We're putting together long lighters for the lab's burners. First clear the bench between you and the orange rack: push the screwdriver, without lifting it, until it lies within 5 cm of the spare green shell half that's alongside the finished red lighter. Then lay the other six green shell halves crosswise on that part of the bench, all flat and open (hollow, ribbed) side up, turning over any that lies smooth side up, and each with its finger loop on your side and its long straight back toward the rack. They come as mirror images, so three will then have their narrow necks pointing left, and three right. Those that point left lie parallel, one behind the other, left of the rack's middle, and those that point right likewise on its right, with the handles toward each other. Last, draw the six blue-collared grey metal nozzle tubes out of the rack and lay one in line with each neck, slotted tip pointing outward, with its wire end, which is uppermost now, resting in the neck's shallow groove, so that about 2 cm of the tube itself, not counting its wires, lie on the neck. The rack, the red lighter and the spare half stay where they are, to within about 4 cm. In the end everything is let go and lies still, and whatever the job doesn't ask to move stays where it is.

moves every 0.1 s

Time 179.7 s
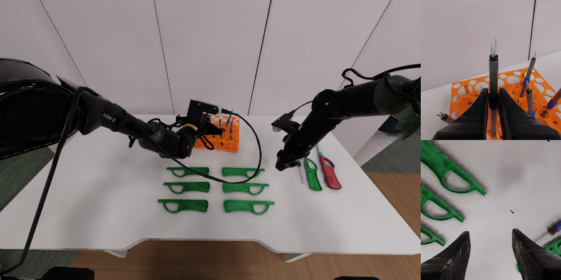C545 R557598322490599508575502566046 L496583365531528591594506466009

L497494498
L498498498
L498499498
L498498498
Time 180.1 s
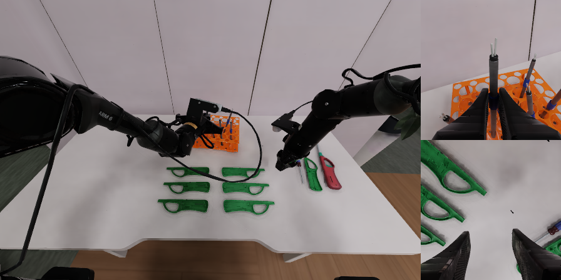C545 R557598322490599508575502566046 L496582365531529591594506466009

L498498498
L498499499
L499499499
hold
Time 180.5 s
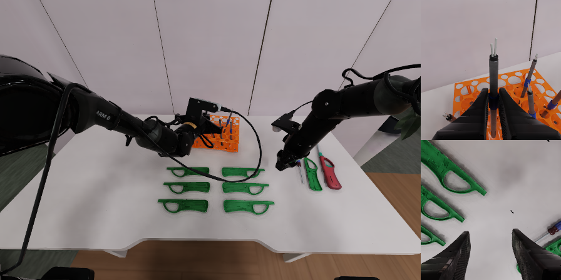C545 R557598322490599508575502566046 L496582364530529591594507467009

hold
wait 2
L511501492495506503491
L520502484490513506491
L527503470484521511491
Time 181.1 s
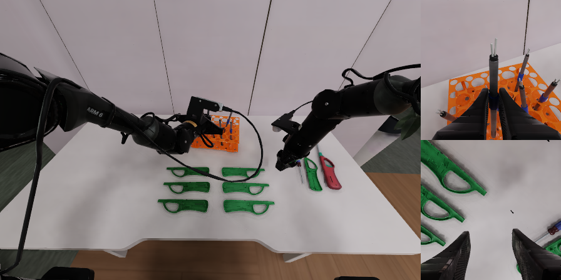C545 R557598322490599508575502566046 L497582363533534588593506463009

L530503459482527516491
L520504451481529521491
L509505447481528525491
L491510447482525529491
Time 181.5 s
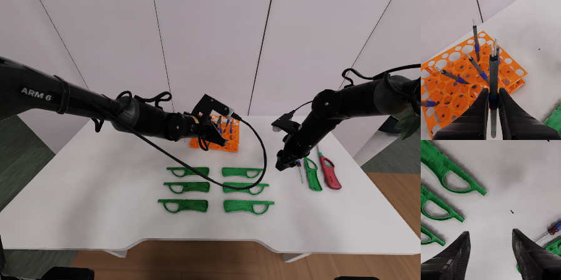C545 R557598322490599508575502566046 L504583347547560565575512435009

L477514448484523531491
L463520451485520533491
L454525453485519534491
L445533453484518535491
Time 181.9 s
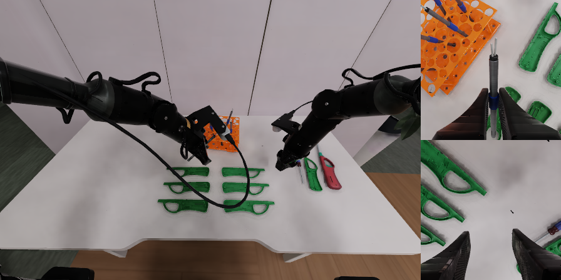C545 R557598322490599508575502566046 L492588329532587538547521414009

L440538453484518536491
L436539454484517535491
L433538455484517534491
L431532456483518533491
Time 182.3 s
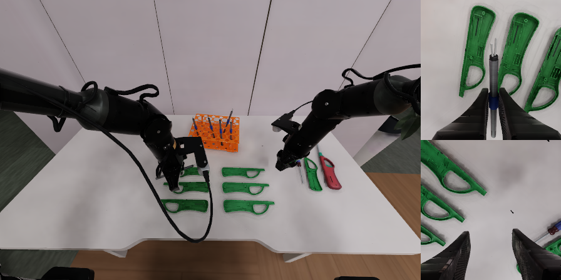C545 R557598322490599508575502566046 L472599313502598518521517404009

L430528456482518532491
L438525463483516528491
L446524469485513524491
L465526481490508516491
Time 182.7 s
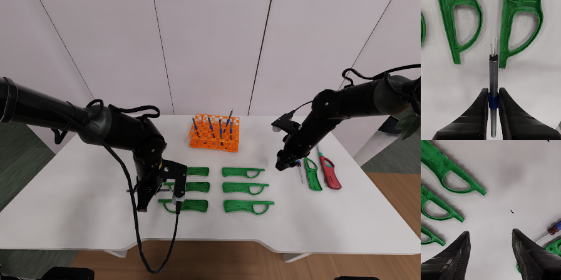C545 R557598322490599508575502566046 L455607302476597503501504400009

L480528491495504509491
L490521497498501505491
L495512500
L497506501
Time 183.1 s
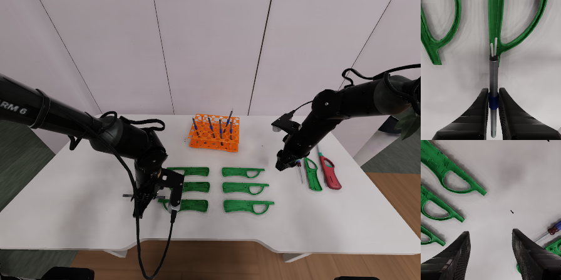C545 R557598322490599508575502566046 L452612301472596502498501400010

L496504499
L496504499
L496504499
L496503499
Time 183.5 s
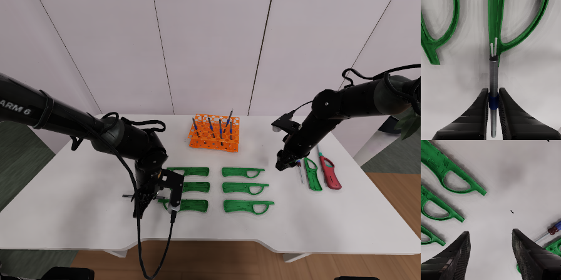C545 R557598322490599508575502566046 L452612301471596501498501400010

L497502499
L498501500
hold
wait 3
L500503500500501497491
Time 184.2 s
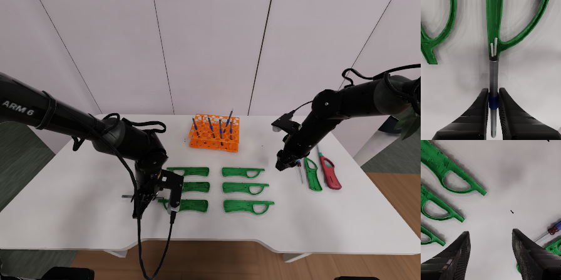C545 R557598322490599508575502566046 L451613301471596501498501400010

L500506500499501495491
L500507500499501495491
L501506500500501497491
L502505499
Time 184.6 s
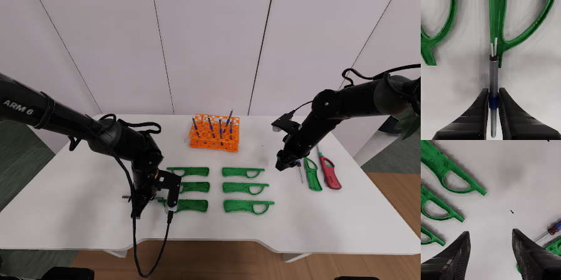C545 R557598322490599508575502566046 L451615301474597501498501400010

L502505499
L502503499
L502501499
hold
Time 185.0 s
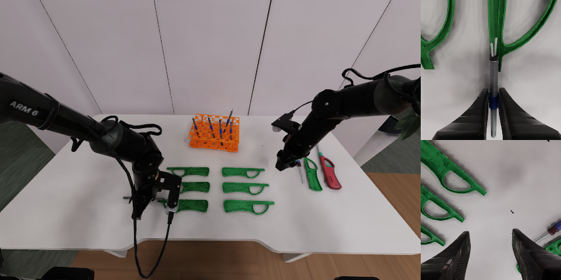C545 R557598322490599508575502566046 L451616301475597501498501400010

hold
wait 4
L500500499500500500515
L500500499500500500515
L500500500500500500511
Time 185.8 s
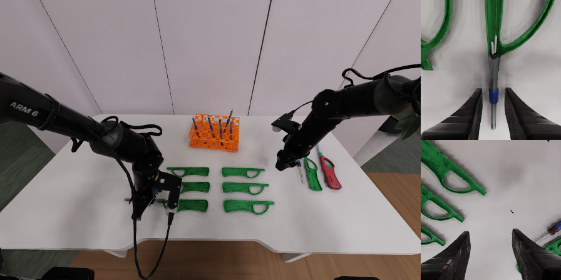C545 R557598322490599508575502566046 L451616301474597501498500400022

hold
hold
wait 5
L500487501
L500475501
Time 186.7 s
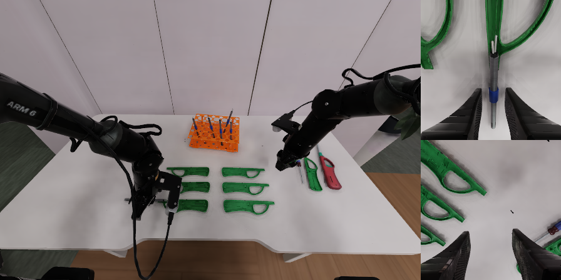C545 R557598322490599508575502566046 L451614301475597501498501400023

L499473516506498497500
L500477532511496494500
L499489556520493489500
L499497575527492485500
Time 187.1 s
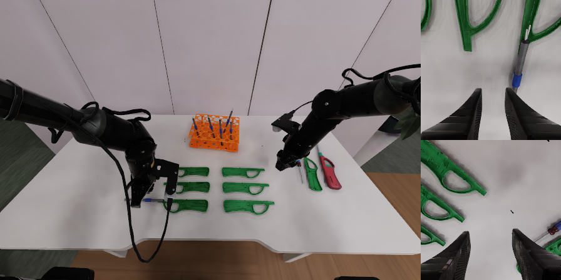C545 R557598322490599508575502566046 L450609311481597512503513401023

L501497587532492479500
L503495589532493475500
L508490583529496471500
L512485577527498468500
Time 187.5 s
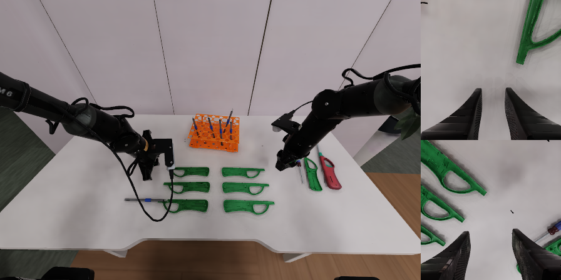C545 R557598322490599508575502566046 L451609334502592540517539409023

L519480569523501465500
L526476563519502461500
L535475553514507459500
L539475547511509458500
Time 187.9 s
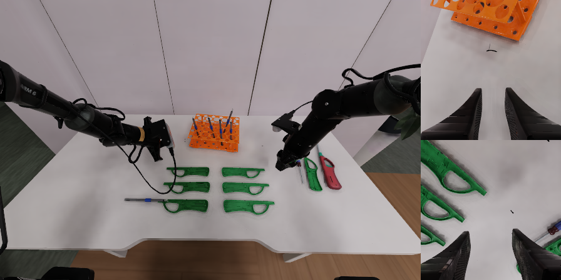C545 R557598322490599508575502566046 L459604357541570559536547419023

L540476538507511459500
L541477530503513459500
L536479518498515461500
L531481508495517464500
